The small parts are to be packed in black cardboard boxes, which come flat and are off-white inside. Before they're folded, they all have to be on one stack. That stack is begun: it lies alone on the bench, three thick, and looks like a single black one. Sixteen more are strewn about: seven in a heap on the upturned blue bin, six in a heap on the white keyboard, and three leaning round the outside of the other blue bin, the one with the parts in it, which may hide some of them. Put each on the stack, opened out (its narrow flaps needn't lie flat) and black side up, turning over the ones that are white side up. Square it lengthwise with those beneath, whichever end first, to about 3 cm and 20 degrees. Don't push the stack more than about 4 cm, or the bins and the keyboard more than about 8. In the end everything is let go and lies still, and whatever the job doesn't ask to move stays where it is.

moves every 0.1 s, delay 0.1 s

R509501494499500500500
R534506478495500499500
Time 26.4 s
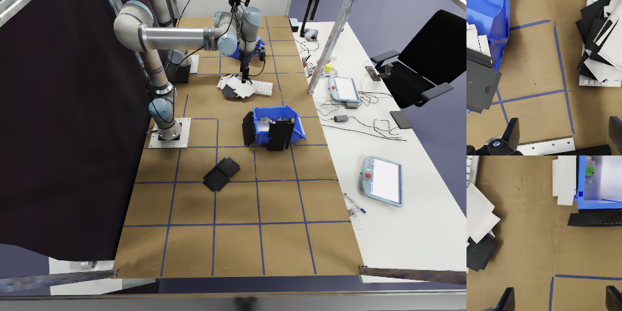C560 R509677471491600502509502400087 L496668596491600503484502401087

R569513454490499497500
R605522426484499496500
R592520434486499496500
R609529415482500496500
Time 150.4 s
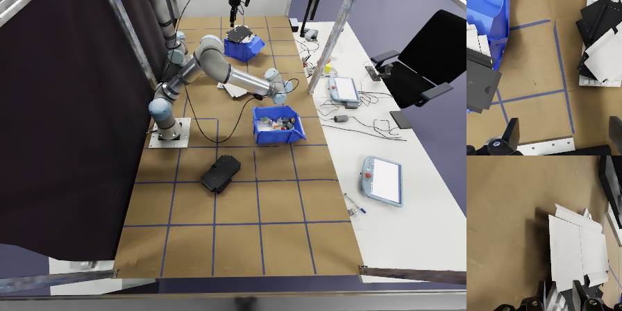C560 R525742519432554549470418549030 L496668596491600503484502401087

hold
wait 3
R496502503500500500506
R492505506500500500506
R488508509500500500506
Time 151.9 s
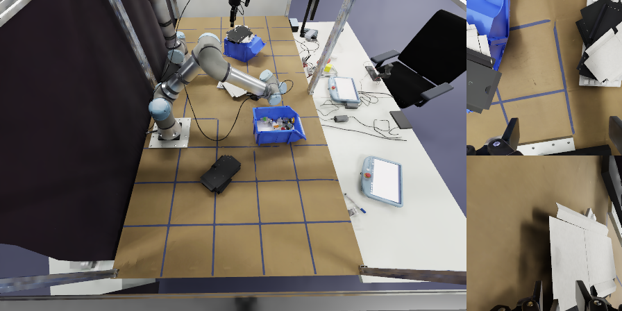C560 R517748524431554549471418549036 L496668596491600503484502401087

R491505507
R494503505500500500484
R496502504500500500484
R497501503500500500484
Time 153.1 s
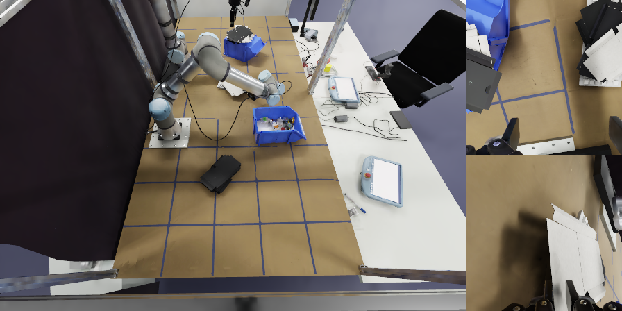C560 R514746527429549551474415545015 L496668596491600503484502401087

R500477502510501506493
R500476502510501506495
R499476503510501506494
R499476504510500506495
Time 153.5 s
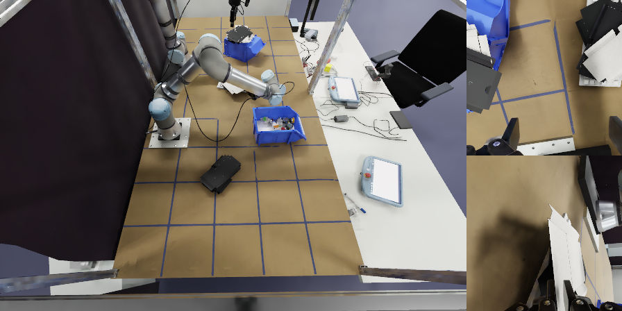C560 R514741527427541555478410538010 L496668596491600503484502401087

R499477504510500505495
R499478504510500505500
R499483503508500504492
R500487502505500503493
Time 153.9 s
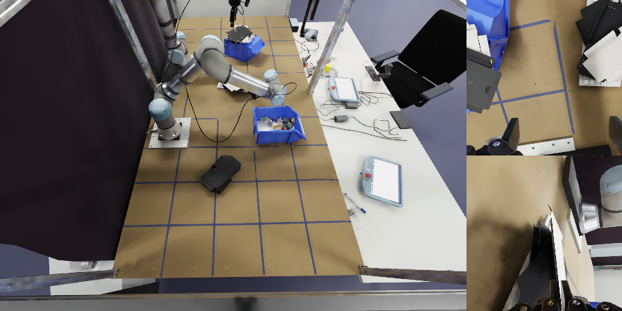C560 R513735528425533558482406530006 L496668596491600503484502401087

R501486500506500503494
R502483499506500503495
R502482498507500504500
R502479497508500504500
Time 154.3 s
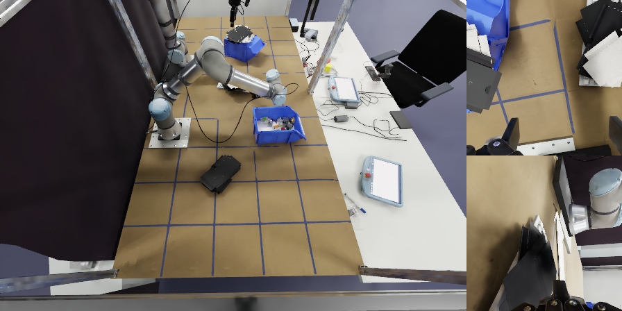C560 R513732528424528559485404525001 L496668596491600503484502401087

R503478496508501505500
R503478496508501504500
R503484497506501503499
R502489498504500502499
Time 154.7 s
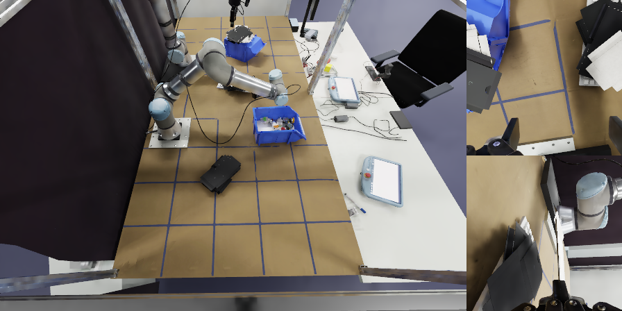C560 R514727528424521561489402519001 L496668596491600503484502401087

R501494499
R501497499
R501498499
hold
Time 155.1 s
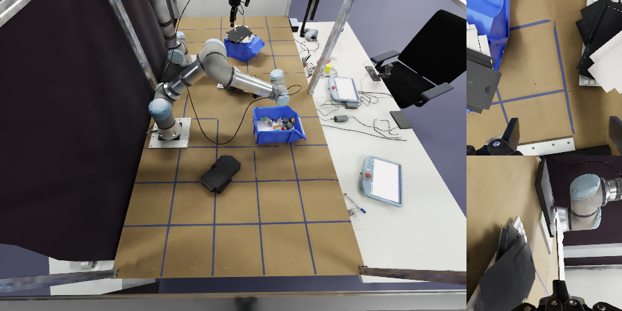C560 R514725527424518562490402517001 L496668596491600503484502401087

hold
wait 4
R501497495501501498499
R503488482503501493499
R505473461506502486499
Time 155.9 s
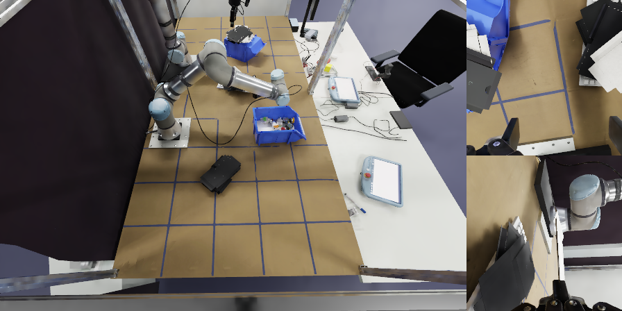C560 R514724527424518562490402516001 L496668596491600503484502401087

R505456436509503476499
R501442412512504467499
R494433392513504459499
R492446411510503466499
